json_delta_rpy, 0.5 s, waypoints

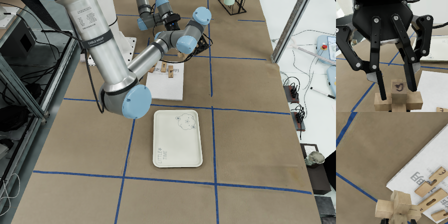R 430 -123 152, -23 39 -89, -78 -62 -8, 39. L 421 -95 118, 41 -80 -43, -91 -38 -15, 20. Camera 409 -1138 998, -4 57 -82, 100 6 0

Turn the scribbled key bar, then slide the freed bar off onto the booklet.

{"right": {"position": {"x": -2.5, "y": -1.7, "z": 2.0}, "rotation": {"roll": 4.0, "pitch": -0.5, "yaw": -13.5}}, "left": {"rotation": {"roll": 0.1, "pitch": 0.0, "yaw": 0.0}, "grip": 0.00}}
